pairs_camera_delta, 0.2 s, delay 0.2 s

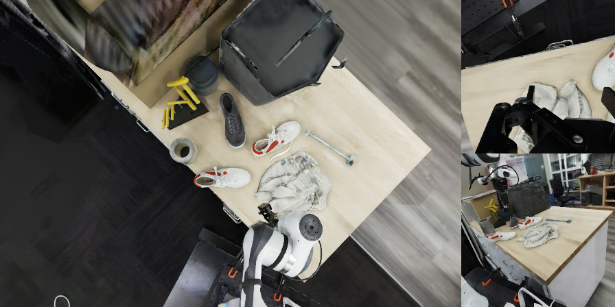R 131 248 1209, -22 17 96, -53 -85 3, 88. Camera 1493, 0 -8 -100

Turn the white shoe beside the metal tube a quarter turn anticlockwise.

position x=-44 y=-43 z=+27 rotation rx=-0.2 ry=+1.9 rz=+9.8
